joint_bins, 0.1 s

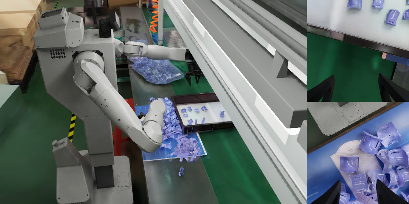R joints -54 -46 94 116 21 -10 73, 327 -66 71, -19 9 -98, 47 88 -1, 48. L joints 48 45 -48 -63 -4 20 75, 705 355 143, 10 -37 -93, -96 -27 0, 59. Camera 138 -1529 1304, 11 82 -56, 99 -14 0

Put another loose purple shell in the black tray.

133 127 124 130 133 130 131 140 128 128 128 128 128 128 128 172
